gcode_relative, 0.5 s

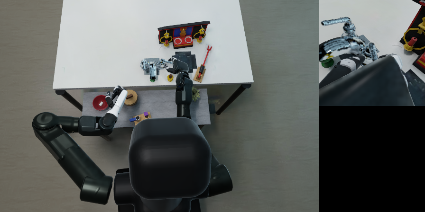R 639 -97 82, 61 63 -49, 77 -63 15, 25, tips -31 62 206, -23 104 200, -28 70 135, -50 80 129, -71 91 124. L 448 191 182, 82 31 -49, 29 -95 -11, 35, tips 11 56 214, 6 110 210, 19 64 148, 41 72 143, 64 83 142. Camera 33 -11 1188, 30 -2 -95, -6 -100 0

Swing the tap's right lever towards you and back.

T1 G91 G1 X-6.1 Y8.3 Z1.0 A0.2 B-0.2 C-1.1 S21.6
T2 G91 G1 X0.0 Y0.0 Z0.0 A0.0 B0.0 C0.0 S37.8
